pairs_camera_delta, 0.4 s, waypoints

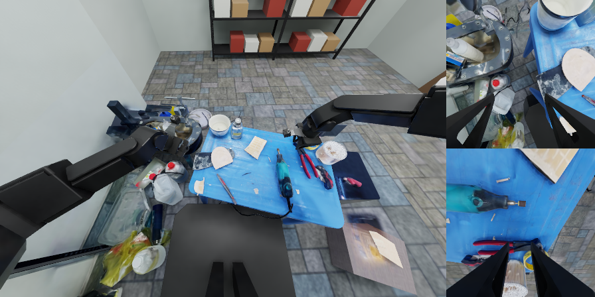R 338 -19 572, -3 50 87, -4 -87 50, 36. L -195 -13 549, 17 12 98, 92 35 -20, 86. Base. Camera 568, 0 -50 -87

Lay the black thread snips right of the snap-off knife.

R: position x=+108 y=-61 z=+49 rotation rx=+0.6 ry=-8.7 rz=-17.6 grip=+6 | L: position x=+0 y=+0 z=+0 rotation rx=+0.1 ry=+0.0 rz=+0.0 grip=+1
